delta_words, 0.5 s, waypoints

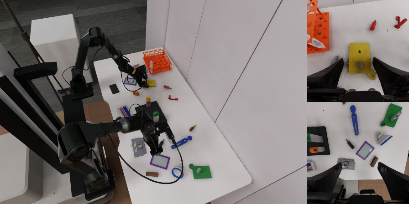R 3 809 395, 16 98 6, 35 0 -94, 99. L -48 938 934, 64 76 9, 14 0 -99, 80. Camera 959, 0 78 63, 100 0 0

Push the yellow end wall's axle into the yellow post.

R right 0 L right 6 down 2 near 2 cw 1 tipright 1 close 1
